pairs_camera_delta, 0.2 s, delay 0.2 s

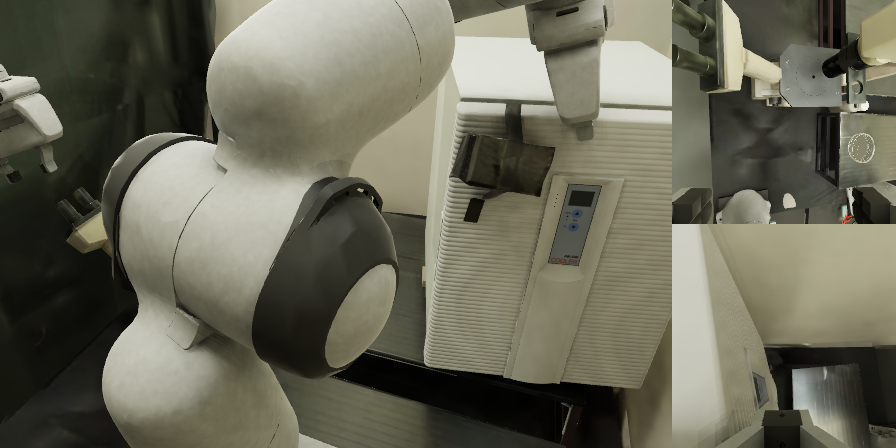R 295 -114 636, 29 89 35, -38 45 -81, 0. L -514 -89 902, 33 87 36, 89 -15 -44, 78. Camera 847, 0 -87 -49

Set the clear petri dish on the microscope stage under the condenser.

R: position x=-45 y=-9 z=-64 rotation rx=+0.5 ry=-1.8 rz=-6.1 | L: position x=+0 y=+0 z=+0 rotation rx=-0.1 ry=+0.0 rz=-0.1 grip=+1
